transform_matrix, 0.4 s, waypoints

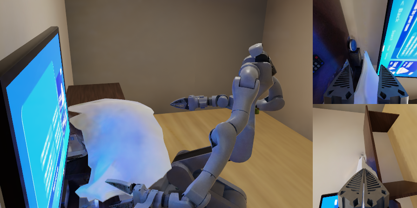R 224 -153 152, 98 14 -15, -15 0 -99, 0. L 235 690 35, 100 2 -9, 9 0 100, 109. Base. Camera -284 1529 792, 33 -88 -34, -94 -35 0
right matrix: 0.135 -0.147 0.980 0.224 -0.991 -0.001 0.136 -0.153 -0.019 -0.989 -0.146 0.152; gripper: 0.000
left matrix: -0.024 0.090 0.996 0.235 1.000 -0.001 0.025 0.690 0.004 0.996 -0.090 0.035; gripper: 0.109
base: 0.000 0.000 0.000

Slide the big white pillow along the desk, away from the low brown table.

right matrix: 0.136 -0.148 0.979 0.224 -0.990 -0.001 0.138 -0.152 -0.020 -0.989 -0.147 0.152
left matrix: -0.021 0.096 0.995 0.234 1.000 -0.004 0.022 0.689 0.006 0.995 -0.096 0.033; gripper: 0.099
